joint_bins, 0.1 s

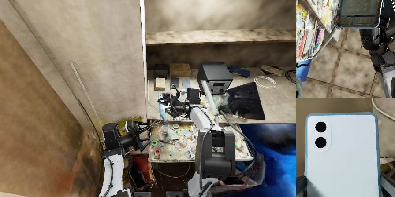R joints -5 99 66 -15 -54 42, 427 -41 150, 47 77 -43, -12 -43 -90, 77. L joints 15 63 25 4 78 -71, 256 38 164, 42 -90 -12, 28 0 96, 98. Camera -61 32 802, 64 1 -77, -1 -100 -2

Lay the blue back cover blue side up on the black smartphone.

129 134 138 122 133 122 173 128 128 128 129 128 127 255
